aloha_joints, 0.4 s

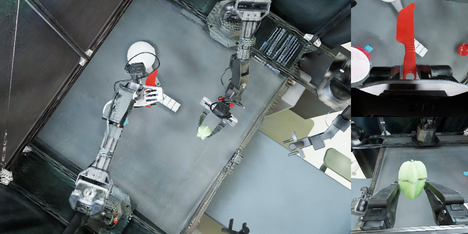R joints 31 5 39 -122 38 140, -149 -4 155, 4 94 -33, 100 -3 1, 39. L joints 15 14 -14 -10 80 -24, 77 18 204, -14 -18 -97, -76 -61 23, 23. Camera -99 117 1417, 5 -9 -99, -83 -55 0
[0.262, 0.241, -0.244, -0.180, 1.399, -0.422, 0.37, 0.539, 0.092, 0.683, -2.125, 0.663, 2.437, 0.64]

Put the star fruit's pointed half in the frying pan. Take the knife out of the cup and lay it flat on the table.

[0.224, 0.232, -0.160, -0.203, 1.208, -0.170, 0.00, 0.667, 0.062, 0.803, -2.275, 0.989, 2.620, 0.00]
